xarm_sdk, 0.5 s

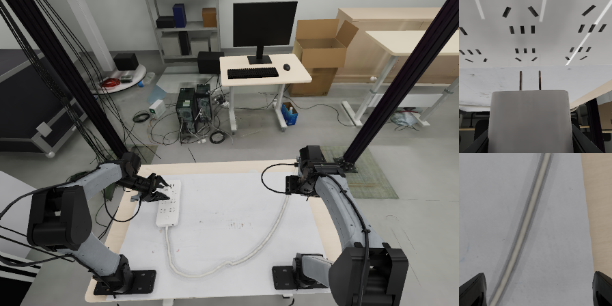R 265 -332 151, 33 -7 -94, -15 -99 2, 74. L 299 200 97, 4 -70 -71, 100 6 0, 47. Camera -104 -65 803, 66 0 -75, -2 -100 -1
right.set_servo_cartesian([265.4, -331.9, 150.9, 178.7, -19.5, -8.2])
right.set_gripper_position(640)
left.set_servo_cartesian([299.4, 199.9, 97.2, -179.8, 44.6, 93.9])
left.set_gripper_position(409)

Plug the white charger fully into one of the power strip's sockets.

right.set_servo_cartesian([265.3, -332.1, 151.2, 178.7, -19.4, -8.2])
right.set_gripper_position(648)
left.set_servo_cartesian([296.5, 198.0, 85.5, -180.2, 44.6, 93.2])
left.set_gripper_position(14)
